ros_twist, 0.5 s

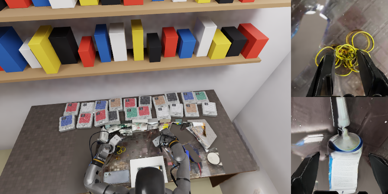R 376 -110 19, 7 -12 -99, 89 46 1, 65. L 324 229 32, 42 -31 -85, -59 -81 1, 26. Camera -84 19 1079, 64 2 -77, 3 -100 0

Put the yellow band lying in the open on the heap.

right_twist: {linear: {x: 0.000, y: -0.001, z: 0.000}, angular: {x: 0.00, y: 0.00, z: 0.00}}
right_gripper: {position: 0.067}
left_twist: {linear: {x: 0.000, y: -0.003, z: -0.008}, angular: {x: 0.00, y: 0.00, z: -0.01}}
left_gripper: {position: 0.024}
